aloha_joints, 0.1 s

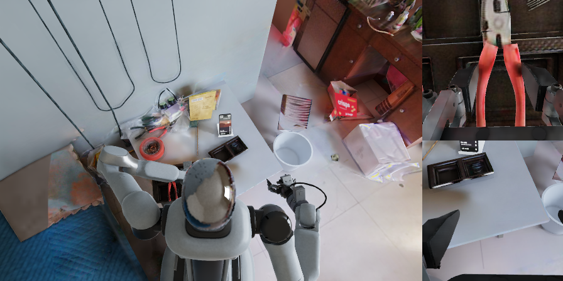R joints -120 71 71 135 24 -29 -34, 293 -333 251, 77 23 -59, 28 -96 -1, 98. L joints -5 -53 86 -115 -129 -14 -69, 321 114 52, 26 4 -96, 16 -99 0, 45. Camera -170 -4 1485, 47 0 -88, 3 -100 1
[-0.088, -0.926, 1.507, -2.010, -2.260, -0.249, -1.210, 0.46, -2.090, 1.242, 1.242, 2.353, 0.424, -0.501, -0.594, 1.00]

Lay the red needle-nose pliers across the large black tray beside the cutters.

[-0.077, -0.931, 1.515, -2.006, -2.248, -0.259, -1.209, 0.00, -2.090, 1.242, 1.242, 2.353, 0.424, -0.501, -0.594, 1.00]
